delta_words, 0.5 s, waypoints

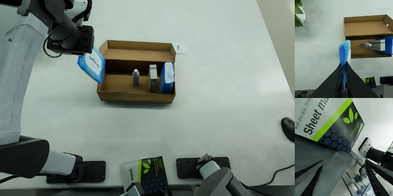R 66 649 -93, 36 85 39, 59 -53 60, 97. L -165 423 318, 1 95 32, 100 1 -6, 7. Camera 699, 5 92 38, 100 -5 0

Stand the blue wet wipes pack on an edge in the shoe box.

R left 10 down 4 near 8 tipaway 16 ccw 24 tipright 4 open 1 L left 1 down 1 tipaway 0 close 7
